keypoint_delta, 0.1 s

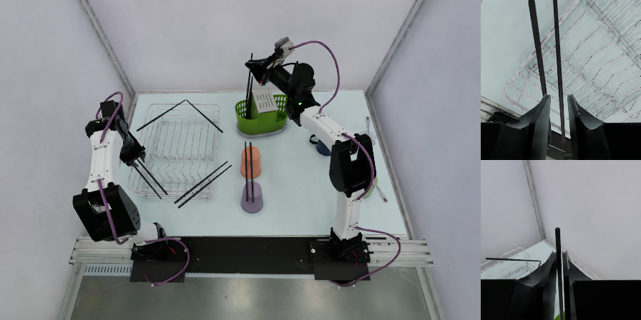R 18 589 713, -74 -28 62, 62 8 78, 4. L -376 789 462, -18 95 27, 76 -4 65, 18. Camera 960, -2 86 50, 100 2 0

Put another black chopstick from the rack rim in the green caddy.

R500499500502500502496500495 L495508506501501494510502498
